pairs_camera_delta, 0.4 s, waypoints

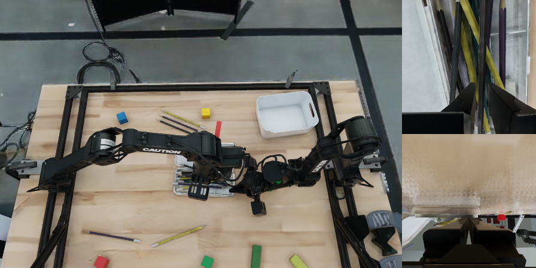R 105 185 1031, -87 30 40, 11 90 -42, 0. L 4 136 1024, -1 42 91, -19 89 -41, 11. Camera 1035, -1 -42 -91

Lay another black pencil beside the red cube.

R: position x=+3 y=+1 z=+4 rotation rx=+0.2 ry=+1.9 rz=-0.8 | L: position x=+1 y=+6 z=+9 rotation rx=+0.2 ry=+0.0 rz=+0.1 grip=-1
